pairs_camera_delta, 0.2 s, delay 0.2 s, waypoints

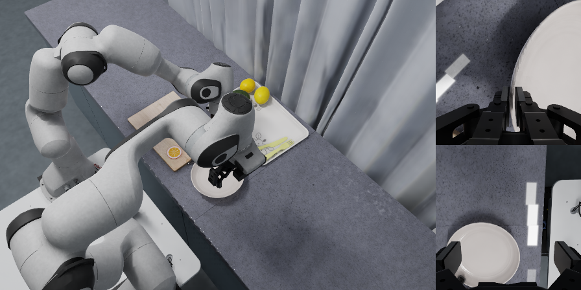R 38 91 1086, -1 55 83, -78 51 -35, 85. L 7 18 1433, -2 90 43, -5 43 -90, 6. Camera 1265, 0 -55 -83

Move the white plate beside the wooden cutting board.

R: position x=+2 y=-2 z=+4 | L: position x=-53 y=-104 z=-34 rotation rx=+0.4 ry=-0.3 rz=-0.3 grip=-6
